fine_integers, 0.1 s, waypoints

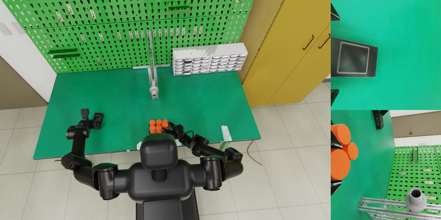R 462 -49 119, 73 67 -17, 68 -74 0, 46. L 584 529 53, 69 -2 -72, -4 -100 -1, 104. Camera -185 -33 1394, 53 -2 -85, -7 -100 -3
46176,-4922,11870,-19606,-7633,-16450,4646,58442,52871,5340,29058,-591,11677,10396

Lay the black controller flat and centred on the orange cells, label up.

46189,-4920,8728,-19646,-7607,-16448,2958,59941,52011,2805,28941,-510,11790,10360
